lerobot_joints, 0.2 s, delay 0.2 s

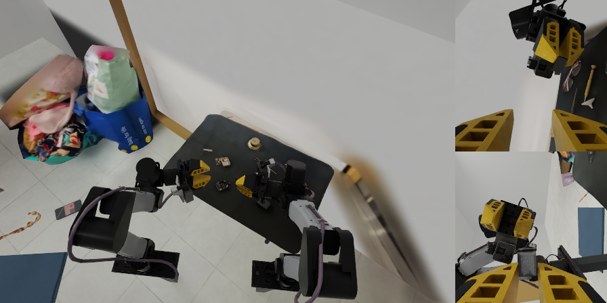R joints 2 77 27 11 -78 55, 243 -58 177, 12 99 -12, -8 -11 -99, 14. L joints -3 87 19 73 75 61, 258 53 203, 19 -98 2, -40 -9 -91, 31. Camera -100 -32 930, 53 3 -85, 9 -100 2
{"right_j1.pos": 1.8, "right_j2.pos": 77.0, "right_j3.pos": 27.2, "right_j4.pos": 11.0, "right_j5.pos": -78.5, "right_j6.pos": 55.5, "right_grip.pos": 15, "left_j1.pos": -3.4, "left_j2.pos": 86.7, "left_j3.pos": 18.6, "left_j4.pos": 73.2, "left_j5.pos": 75.3, "left_j6.pos": 60.6, "left_grip.pos": 33}

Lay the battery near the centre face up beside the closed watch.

{"right_j1.pos": 4.1, "right_j2.pos": 75.5, "right_j3.pos": 32.6, "right_j4.pos": -0.4, "right_j5.pos": -65.6, "right_j6.pos": 28.6, "right_grip.pos": 8, "left_j1.pos": -0.5, "left_j2.pos": 70.0, "left_j3.pos": 13.5, "left_j4.pos": 51.4, "left_j5.pos": 65.6, "left_j6.pos": 53.1, "left_grip.pos": 33}
